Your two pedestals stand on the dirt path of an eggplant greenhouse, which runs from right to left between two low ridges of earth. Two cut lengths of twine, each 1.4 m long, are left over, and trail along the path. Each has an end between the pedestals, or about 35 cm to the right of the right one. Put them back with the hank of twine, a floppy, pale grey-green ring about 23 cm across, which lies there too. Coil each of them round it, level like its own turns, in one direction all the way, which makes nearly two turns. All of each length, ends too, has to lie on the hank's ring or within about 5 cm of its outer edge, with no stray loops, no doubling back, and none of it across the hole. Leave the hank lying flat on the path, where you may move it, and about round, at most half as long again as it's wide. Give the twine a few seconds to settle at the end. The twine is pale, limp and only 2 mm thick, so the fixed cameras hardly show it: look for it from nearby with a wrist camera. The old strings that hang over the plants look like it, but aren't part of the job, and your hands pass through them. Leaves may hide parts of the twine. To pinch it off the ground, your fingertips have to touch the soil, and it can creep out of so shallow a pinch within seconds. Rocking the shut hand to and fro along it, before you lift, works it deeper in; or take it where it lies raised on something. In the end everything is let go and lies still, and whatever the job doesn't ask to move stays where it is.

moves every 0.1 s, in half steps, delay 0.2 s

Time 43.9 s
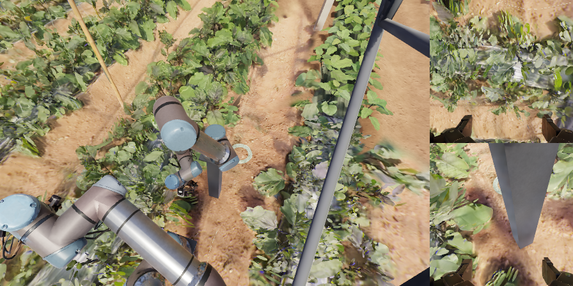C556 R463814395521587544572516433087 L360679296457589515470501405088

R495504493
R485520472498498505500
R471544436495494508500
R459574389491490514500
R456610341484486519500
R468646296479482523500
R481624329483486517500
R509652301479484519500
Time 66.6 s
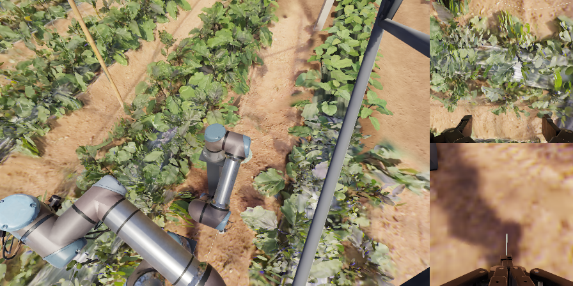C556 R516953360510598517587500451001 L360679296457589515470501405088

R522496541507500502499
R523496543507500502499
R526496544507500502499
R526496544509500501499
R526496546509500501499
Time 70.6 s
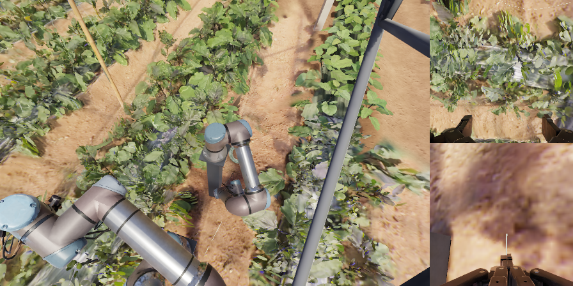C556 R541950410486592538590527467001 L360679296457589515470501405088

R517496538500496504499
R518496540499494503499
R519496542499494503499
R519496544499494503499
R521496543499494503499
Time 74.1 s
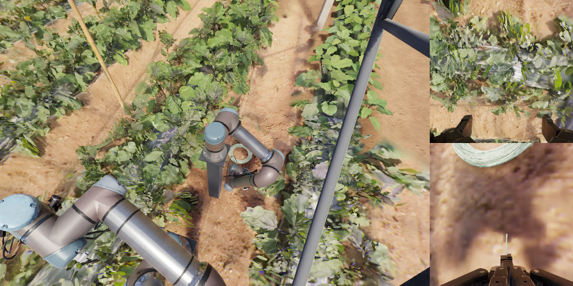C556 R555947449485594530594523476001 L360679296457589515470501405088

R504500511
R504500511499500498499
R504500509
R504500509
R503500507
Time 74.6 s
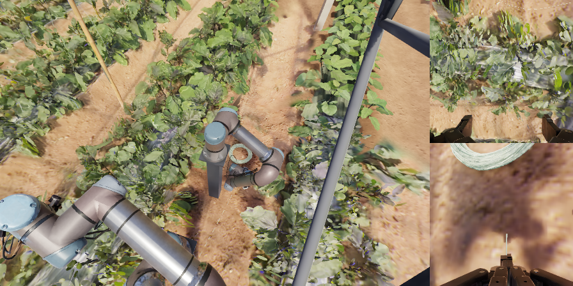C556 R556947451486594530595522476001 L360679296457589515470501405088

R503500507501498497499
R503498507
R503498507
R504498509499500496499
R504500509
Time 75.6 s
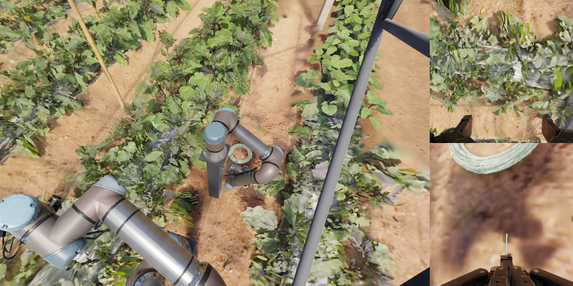C556 R557947454488595529595520476001 L360679296457589515470501405088

hold
hold
hold
hold
hold
hold
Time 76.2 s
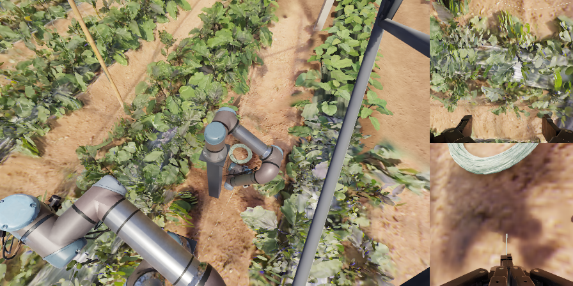C556 R557947454488595529595519476001 L360679296457589515470501405088

hold
hold
hold
R503500503500498500499
R510500509498494501499
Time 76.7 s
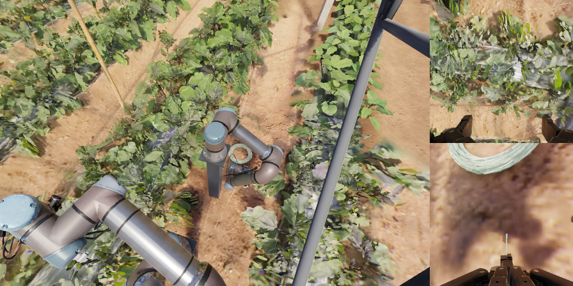C556 R557947454488595529595519476001 L360679296457589515470501405088

R521500520494490500499
R535498536487484499499
R550494556481478496499
R560490582478472493499
R565484612477468490499
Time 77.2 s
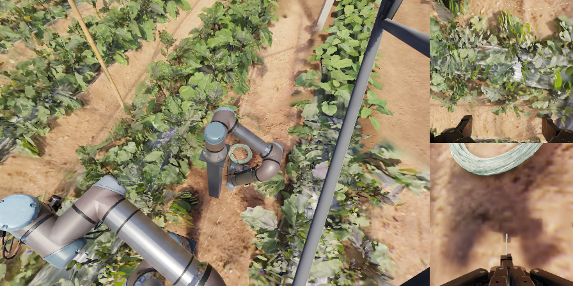C556 R558947456487596526596519479001 L360679296457589515470501405088

R564478643478466487499
R557470673478464483499
R543464698482466481499
R524458712483466479499
R504456715488470479499
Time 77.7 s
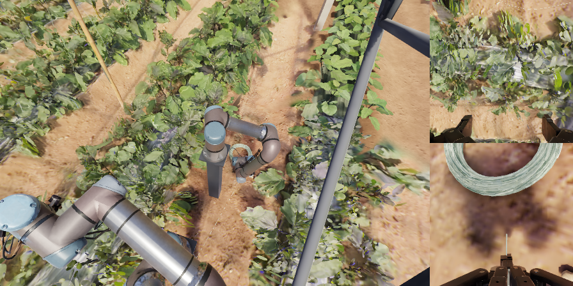C556 R567945473488598513599513493001 L360679296457589515470501405088

R489456704492474479499
R479460678495478482499
R477468635498484488499
R484478590499490492499
R491486555500494496499
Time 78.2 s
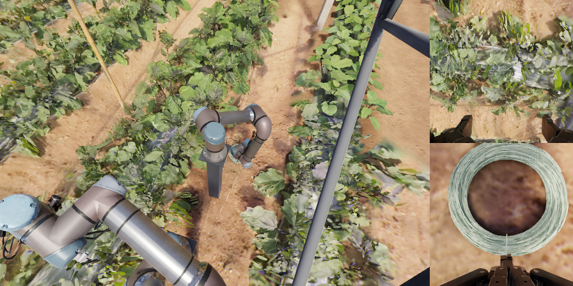C556 R567939502497600505600503508001 L360679296457589515470501405088

R496490529
R500494517
R504496509
R505496507
R504496505
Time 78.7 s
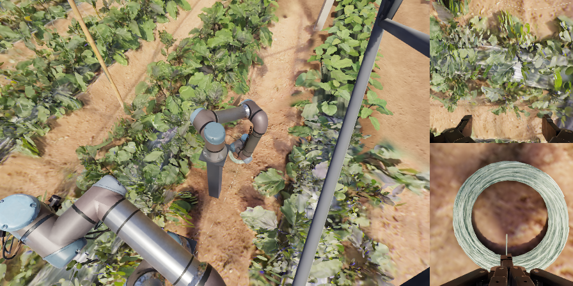C556 R565937511499600505599501511001 L360679296457589515470501405088

R503498503
hold
hold
hold
hold
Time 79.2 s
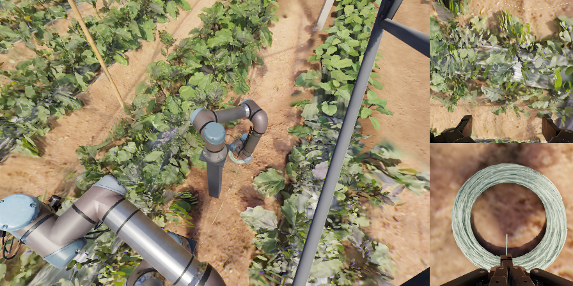C556 R566937512499600505599500512001 L360679296457589515470501405088

hold
hold
hold
hold
hold
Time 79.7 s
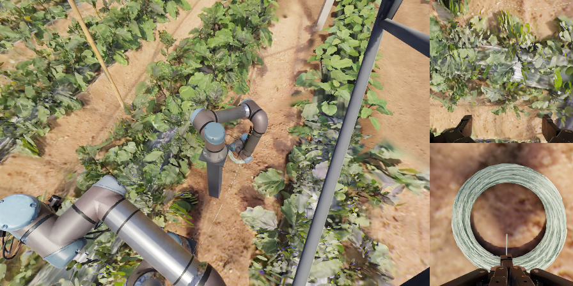C556 R566937512499600505599500512001 L360679296457589515470501405088

hold
R501512497489500498499
R502524499480500497499
R502528499477500496499
R500536500471500496499
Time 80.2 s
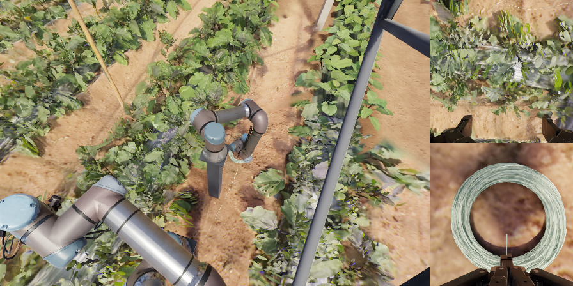C556 R566937512499600504599500511001 L360679296457589515470501405088

R502540499469500497499
R502536499471500496499
R502538499469500497499
R502538499469500497499
R502536499471500496499
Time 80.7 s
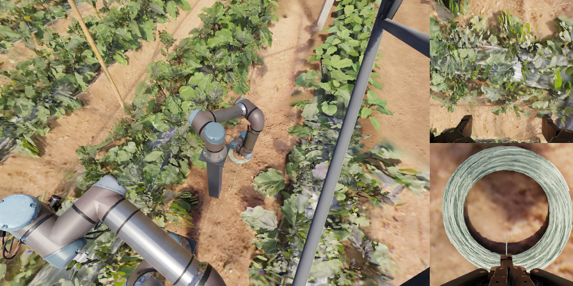C556 R567942512501599490599500511001 L360679296457589515470501405088

R500536500471500496499
R499534498473500496499
R499532498473500498499
R499530498476500499499
R499528498478500498499
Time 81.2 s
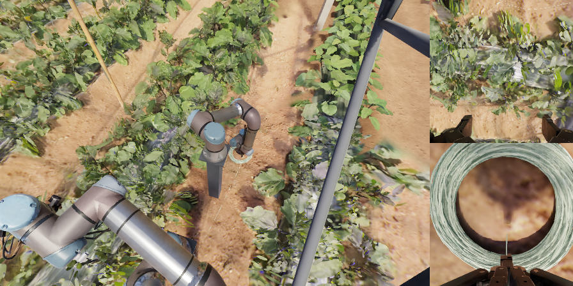C556 R568948512503597474599500511001 L360679296457589515470501405088

R497524499480500497499
R497522499482498498499
R497522497482498498499
R497520497484500498499
R497518497487500499499
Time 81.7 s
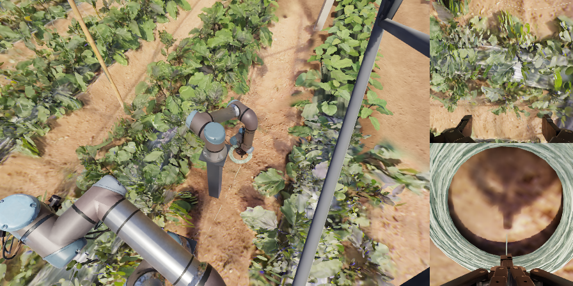C556 R568952511504593464599500511001 L360679296457589515470501405088

R497514499489500498499
R497514499493500498499
R497512499
R496512500
R496512500
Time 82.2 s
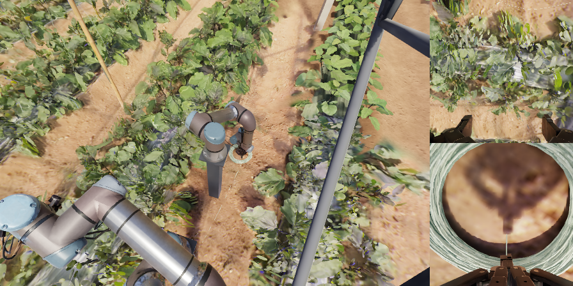C556 R568954511505590458599500511001 L360679296457589515470501405088

R496512500
R496510500
R497510499
R497510499
R497510499
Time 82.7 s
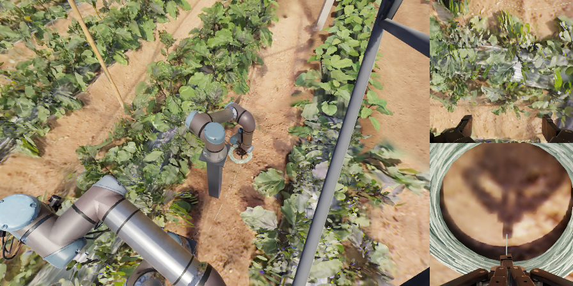C556 R568956511505590457599499511001 L360679296457589515470501405088

R497510499
R497510499
R497510499
R497508497
R497508497
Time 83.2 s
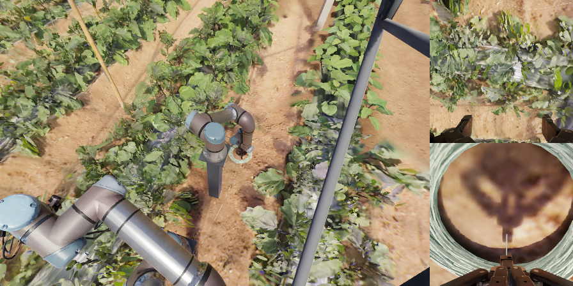C556 R568957511505590457599499511001 L360679296457589515470501405088

R497508497
R497506499
R497504499
R497504499
R497502499498500501521
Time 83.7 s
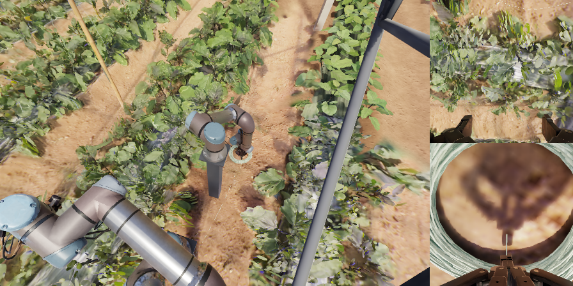C556 R568958511506590457599499511001 L360679296457589515470501405088

R497502499498500501521
R497502499498500501521
R497500499500500500521
R497500499500500500513
hold
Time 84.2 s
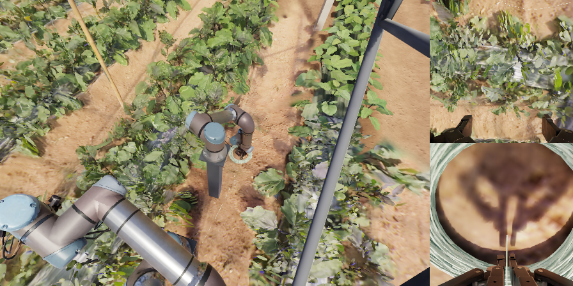C556 R568958511505590457599500511015 L360679296457589515470501405088

hold
hold
hold
hold
hold
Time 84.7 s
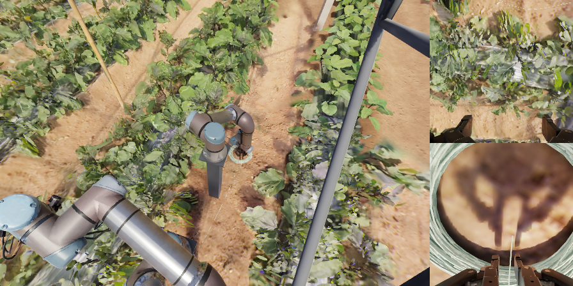C556 R567958511505590456599500511022 L360679296457589515470501405088

hold
hold
hold
hold
hold
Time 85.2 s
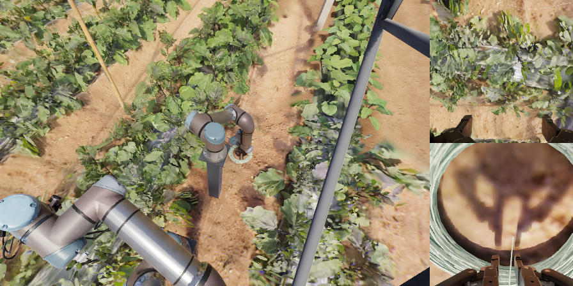C556 R567958511505590457599500511022 L360679296457589515470501405088

hold
hold
hold
hold
hold
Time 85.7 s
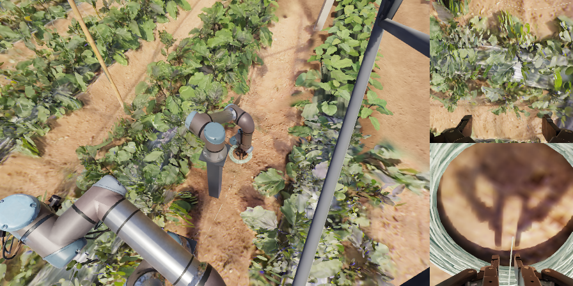C556 R567958511505590457599500511022 L360679296457589515470501405088

hold
hold
hold
hold
hold
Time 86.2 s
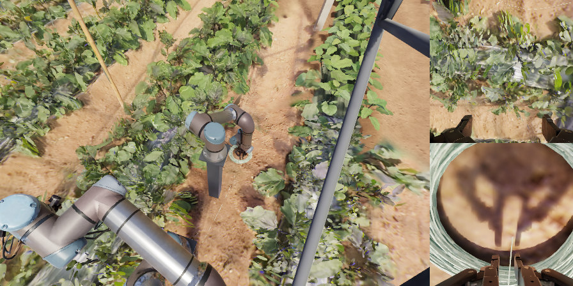C556 R568958511505590457599500511022 L360679296457589515470501405088

hold
hold
hold
hold
hold
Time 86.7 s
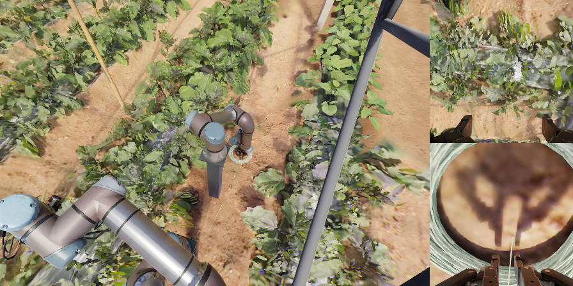C556 R568958511505590457599500511022 L360679296457589515470501405088

hold
hold
hold
hold
hold
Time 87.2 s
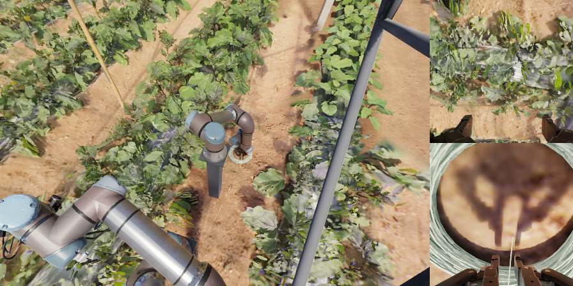C556 R568958511505590457599500511022 L360679296457589515470501405088

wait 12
R500504500510498503500
R503506501519498504500
R504510500527498504500
R505510502534498504500
R508510503538498504500
R508510505540498504500
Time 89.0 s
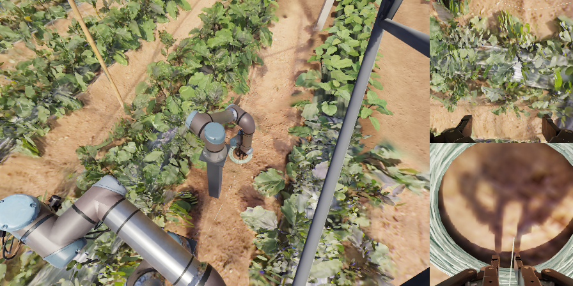C556 R567959511504592462599500512022 L360679296457589515470501405088

R508508503531498503500
R505508502520498503500
R499508498511498502500
R497508499
R497508499
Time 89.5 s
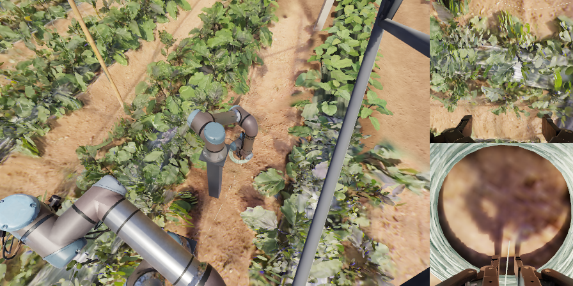C556 R569960511503598479599500513022 L360679296457589515470501405088

R497508499
R499506498
R500506500
R499506498
R498508501
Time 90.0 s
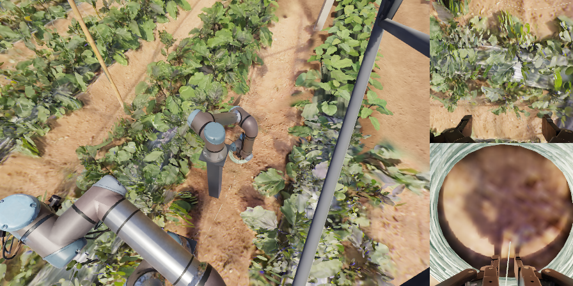C556 R569961511503598480599500513022 L360679296457589515470501405088

R497508499
R497508499
R497506499
R498506501
R498504501500500500478
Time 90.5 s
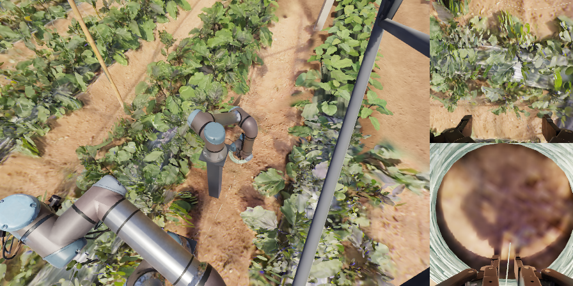C556 R569962511503598481599500513022 L360679296457589515470501405088

R498504501500500500478
R498502501500500500478
hold
R497502499500500500487
hold
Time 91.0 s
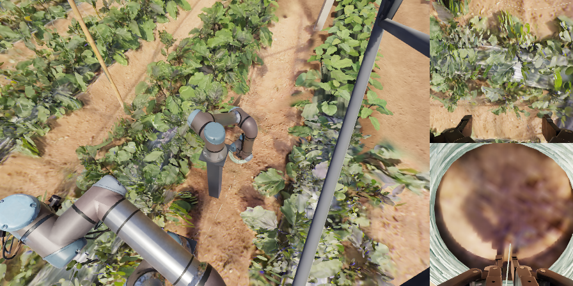C556 R569963511503598481599500513008 L360679296457589515470501405088

hold
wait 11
R501488502
R501476504
R502464506
R506454510
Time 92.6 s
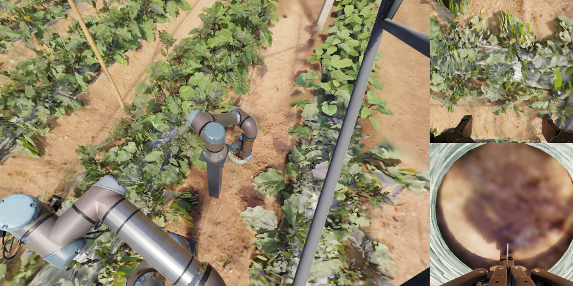C556 R568963511503598480599500513002 L360679296457589515470501405088

R504458509
R504456509
R504454509
R504452509
R502450510
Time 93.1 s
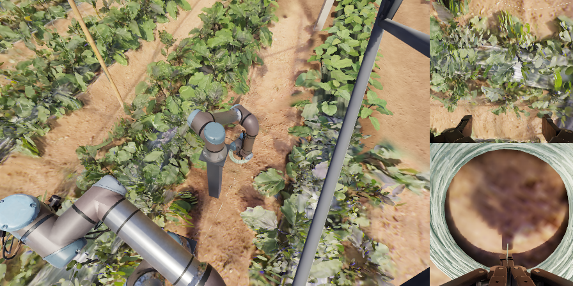C556 R568957511503598480599500513002 L360679296457589515470501405088

R503456507
R503468507
R502478506
R502488506
R504492505
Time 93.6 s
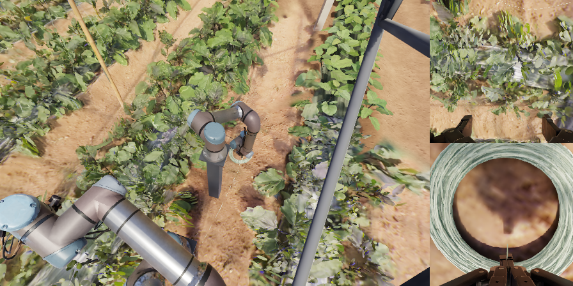C556 R568951512503598480599500513002 L360679296457589515470501405088

R504494505
R504496505
R504496505
R503498503
hold
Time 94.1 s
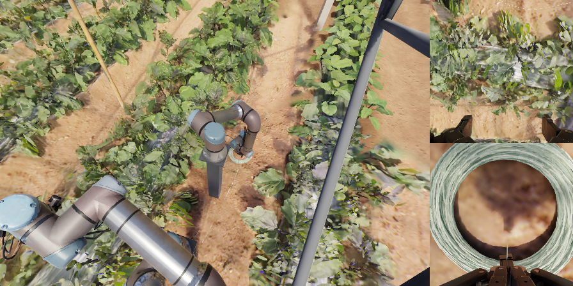C556 R568950512503598480599500513002 L360679296457589515470501405088

hold
hold
hold
hold
hold
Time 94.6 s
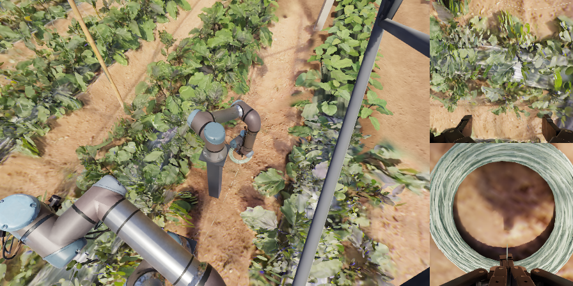C556 R568950513503598481599500513002 L360679296457589515470501405088

hold
hold
hold
hold
hold
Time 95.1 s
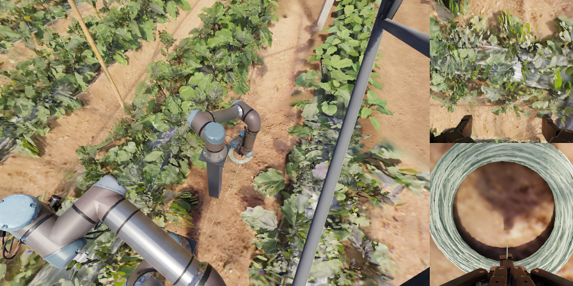C556 R569950513503598481599500513002 L360679296457589515470501405088

hold
hold
hold
hold
hold
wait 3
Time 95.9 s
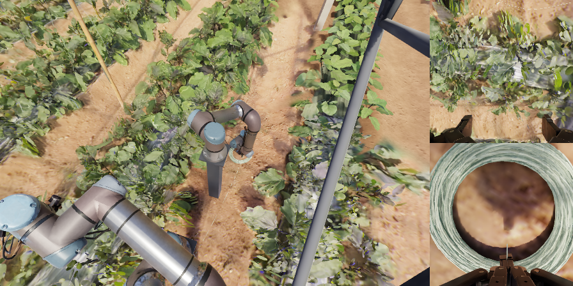C556 R569950513503598481599500513002 L360679296457589515470501405088

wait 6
R503494503
R514476508498504501498
R532446516497506503498
R555408526495512504498
R575366533494516507498
R588326534492520507498
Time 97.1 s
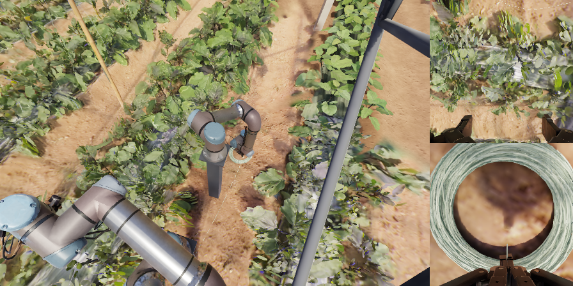C556 R569948513502598480599501512002 L360679296457589515470501405088

R596286531491522510498
R597250523489526511498
R572298513493520509498
R565276501491522510498
R555254487491524510498
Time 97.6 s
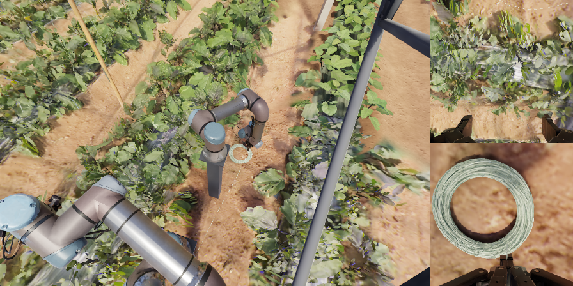C556 R582921518495597476600505502002 L360679296457589515470501405088

R540300487492520507498
R533268474490522508498
R516246459491524510498
R510294464492520507498
R495270448491524510498
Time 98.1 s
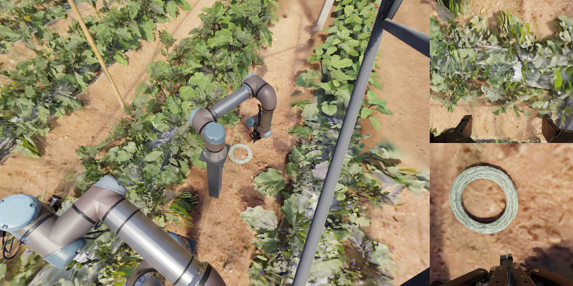C556 R590889516488595472599510490002 L360679296457589515470501405088

R477258436489524511498
R476306445492520507498
R461290434490522508498
R446288422490522508498
R430282414489524511498
